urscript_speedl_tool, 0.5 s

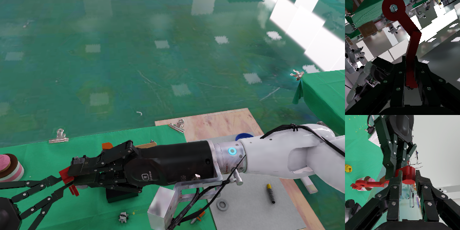R -139 364 166, -99 11 -11, -14 -96 24, 21. L -170 397 168, 74 10 66, -56 -45 69, 12. Camera 763, 6 75 65, 100 -7 0

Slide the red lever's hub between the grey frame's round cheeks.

speedl(in_tool([-0.001, -0.002, 0.000, 0.00, 0.00, 0.00]), a=5) # right
rq_move(165) # right
speedl(in_tool([-0.002, 0.000, 0.000, 0.00, 0.00, 0.00]), a=5) # left
rq_move(255) # left
